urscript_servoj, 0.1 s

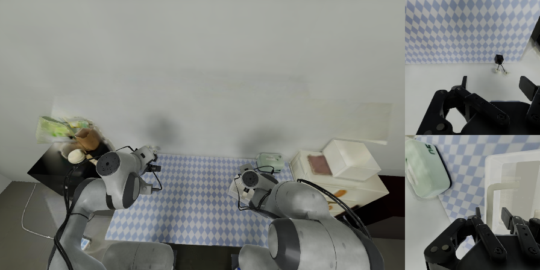R joints -13 -12 8 -160 -69 167 -1, 440 -274 146, 41 -27 -87, -76 43 -49, 41. L joints 2 -63 8 -160 3 126 6, 350 300 396, 48 -1 -88, 2 100 0, 88. Camera -57 26 1104, 68 2 -74, 5 -100 2
servoj([-0.2339, -0.2094, 0.1391, -2.7933, -1.2092, 2.9225, -0.0128]) # right
rq_move(136) # right
servoj([0.0324, -1.1026, 0.1341, -2.7960, 0.0481, 2.2010, 0.1027]) # left
rq_move(0) # left

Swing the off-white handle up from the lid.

servoj([0.0701, -0.1908, -0.0932, -2.7527, -0.5206, 2.7846, -0.6776]) # right
rq_move(91) # right
